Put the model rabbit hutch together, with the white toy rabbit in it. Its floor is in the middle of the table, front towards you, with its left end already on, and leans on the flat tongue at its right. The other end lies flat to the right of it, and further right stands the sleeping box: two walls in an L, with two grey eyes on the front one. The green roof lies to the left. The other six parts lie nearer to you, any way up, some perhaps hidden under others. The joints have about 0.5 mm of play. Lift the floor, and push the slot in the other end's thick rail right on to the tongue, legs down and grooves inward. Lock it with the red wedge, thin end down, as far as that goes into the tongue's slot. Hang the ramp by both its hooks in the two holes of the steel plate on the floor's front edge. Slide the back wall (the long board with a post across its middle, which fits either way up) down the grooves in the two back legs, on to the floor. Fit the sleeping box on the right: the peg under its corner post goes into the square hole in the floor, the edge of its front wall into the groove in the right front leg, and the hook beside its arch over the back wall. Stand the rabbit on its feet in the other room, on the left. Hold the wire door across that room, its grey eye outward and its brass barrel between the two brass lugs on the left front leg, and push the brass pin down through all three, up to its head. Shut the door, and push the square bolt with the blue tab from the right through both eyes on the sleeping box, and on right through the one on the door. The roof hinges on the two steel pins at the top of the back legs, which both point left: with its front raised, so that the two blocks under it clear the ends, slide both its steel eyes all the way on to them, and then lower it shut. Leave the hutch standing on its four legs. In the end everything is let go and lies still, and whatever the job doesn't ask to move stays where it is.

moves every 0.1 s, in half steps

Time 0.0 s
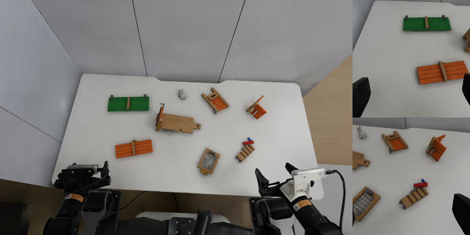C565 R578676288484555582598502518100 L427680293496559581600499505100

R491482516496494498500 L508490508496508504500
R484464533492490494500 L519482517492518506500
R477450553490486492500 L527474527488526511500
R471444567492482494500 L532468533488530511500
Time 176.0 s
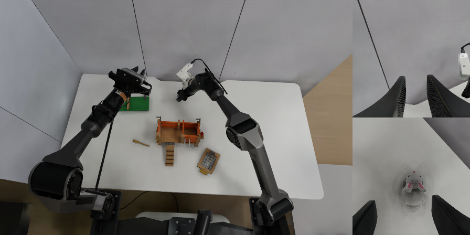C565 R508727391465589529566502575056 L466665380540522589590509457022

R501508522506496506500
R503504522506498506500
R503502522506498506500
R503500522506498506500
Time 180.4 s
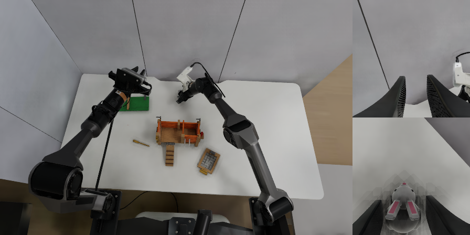C565 R507738396462587531566502575042 L466665380540522589590509457022

R498492502502500500492
R500498498500500500492
R500502496498500500492
R500500500500500500492
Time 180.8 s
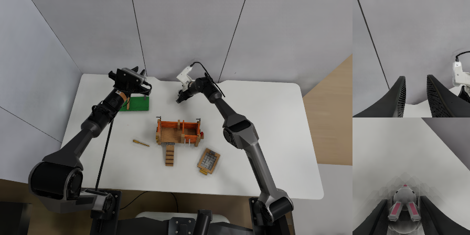C565 R507737396462587532565501576031 L466665380540522589590509457022

R500498500500500500492
R500498502500500500492
R500498500500500500495
R500498500500500500495
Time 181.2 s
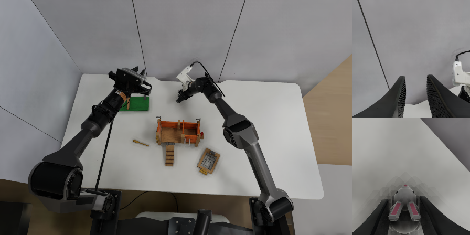C565 R507737396462587532565501576030 L466665380540522589590509457022

R502502500500500500506
hold
hold
hold
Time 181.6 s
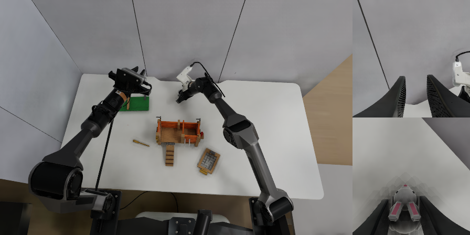C565 R507737396462587531565501576030 L466665380540522589590509457022

hold
hold
R500470500
R500442498
R483418475498496500500
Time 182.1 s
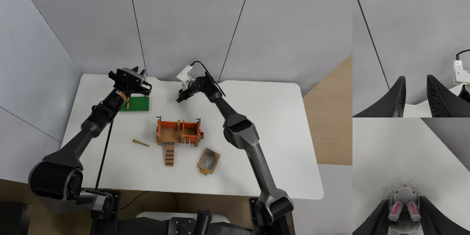C565 R507734396462587531565502576030 L466665380540522589590509457022

R468402451496494498500
R454402424494490498500
R447414404490488496500
R453428394490488494500
